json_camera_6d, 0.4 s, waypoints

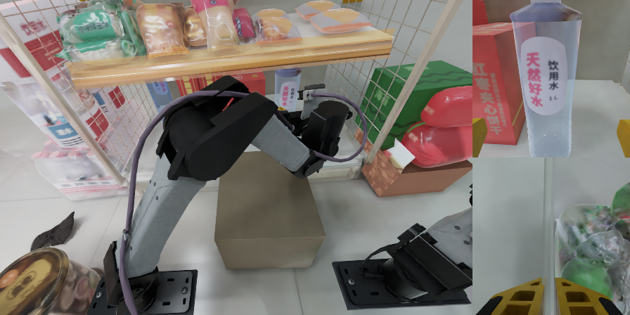R 588 210 395, 68 70 21, -39 59 -70, 5. L 179 -142 570, -9 -69 71, 99 -12 1, 94. Camera 481, -9 -71 -70
{"right": {"position": [0.588, 0.210, 0.395], "rotation": [0.620, -0.390, -0.680, -0.395, 0.594, -0.701], "gripper": 0.005}, "left": {"position": [0.179, -0.142, 0.570], "rotation": [-0.077, -0.710, -0.700, 0.993, -0.120, 0.012], "gripper": 0.094}}

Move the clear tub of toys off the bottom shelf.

{"right": {"position": [0.583, 0.217, 0.388], "rotation": [0.614, -0.405, -0.677, -0.412, 0.567, -0.713], "gripper": 0.000}, "left": {"position": [0.179, -0.140, 0.578], "rotation": [-0.075, -0.714, -0.696, 0.992, -0.127, 0.023], "gripper": 0.094}}
